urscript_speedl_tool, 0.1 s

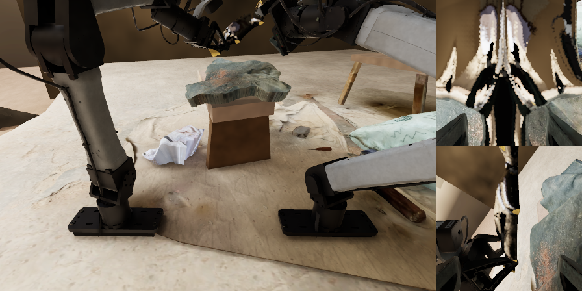R 118 12 651, -42 5 91, 54 81 21, 75. L 5 66 739, 80 48 36, 43 -6 -90, 59. Camera 425, 0 46 89, 100 1 0

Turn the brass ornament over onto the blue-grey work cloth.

speedl(in_tool([0.000, 0.000, 0.000, 0.00, 0.00, 0.00]), a=5) # right
rq_move(61) # right
speedl(in_tool([0.000, -0.005, -0.006, 0.00, 0.00, 0.00]), a=5) # left
rq_move(211) # left
